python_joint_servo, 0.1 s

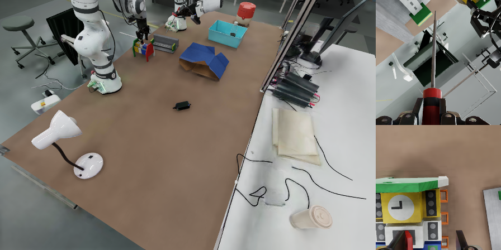R joints 18 10 74 -141 -16 143 -73, -30 -57 120, -1 -1 -100, 2 100 -1, 59. L joints -2 8 -35 -126 -39 79 7, 152 183 282, -91 -14 -39, -14 -78 61, 22. Camera 844 -1147 858, -21 55 -81, 90 44 6
right.servo_j([0.315, 0.170, 1.296, -2.469, -0.286, 2.495, -1.272])
right.gripper.move(0.059)
left.servo_j([-0.042, 0.134, -0.613, -2.206, -0.673, 1.387, 0.118])
left.gripper.move(0.022)

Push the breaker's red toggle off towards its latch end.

right.servo_j([0.316, 0.168, 1.295, -2.469, -0.286, 2.495, -1.272])
right.gripper.move(0.058)
left.servo_j([-0.038, 0.135, -0.611, -2.208, -0.671, 1.382, 0.121])
left.gripper.move(0.000)
